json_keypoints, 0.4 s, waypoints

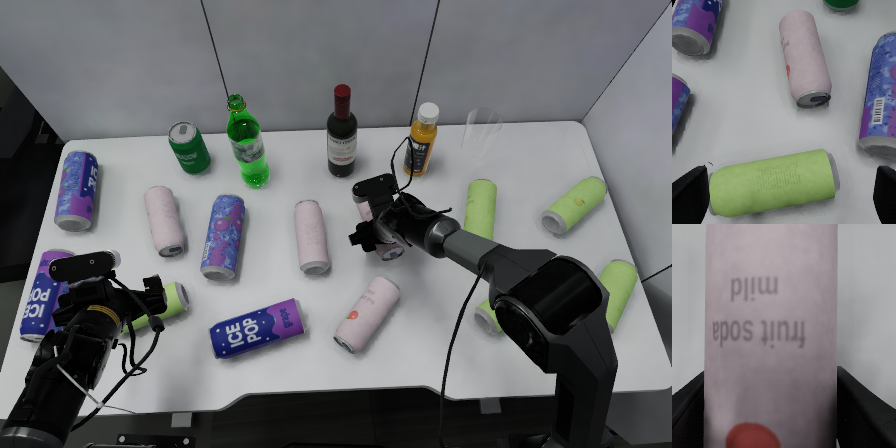R 403 -84 55, 38 5 -92, 30 -95 7, 57. L 246 332 191, 65 16 -74, 19 -98 -5, 88. Camera -3 11 870, 46 -1 -89, -2 -100 0
{"right": {"points": [358.1, -90.0, 165.7, 391.9, -47.7, 51.9, 414.9, -121.0, 57.5]}, "left": {"points": [168.1, 313.0, 279.9, 256.3, 278.9, 188.3, 236.2, 385.1, 193.2]}}

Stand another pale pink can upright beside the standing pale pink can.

{"right": {"points": [369.9, -85.6, 204.2, 402.8, -69.5, 85.8, 435.3, -118.5, 104.2]}, "left": {"points": [207.0, 315.7, 261.8, 296.0, 282.3, 170.9, 275.1, 387.9, 175.5]}}
